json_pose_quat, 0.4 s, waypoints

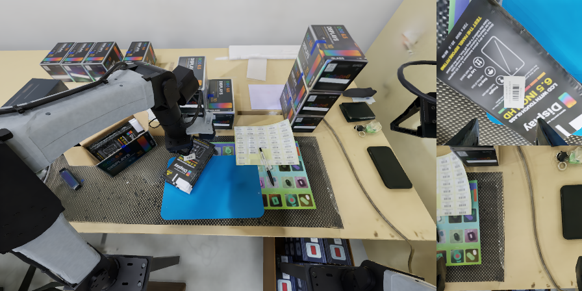R 274 -358 297, 44 1 -90, -1 -100 -1, 98. L 329 135 107, 1 -7 -100, -97 -25 1, 42. Camera 61 11 560, 52 4 -85, 4 -100 -2
{"right": {"position": [0.274, -0.358, 0.297], "rotation": [0.004, -0.974, 0.004, -0.226], "gripper": 0.098}, "left": {"position": [0.329, 0.135, 0.107], "rotation": [0.026, 0.789, -0.614, 0.027], "gripper": 0.042}}

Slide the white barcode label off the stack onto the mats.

{"left": {"position": [0.325, 0.135, 0.086], "rotation": [0.031, 0.781, -0.624, 0.008]}}
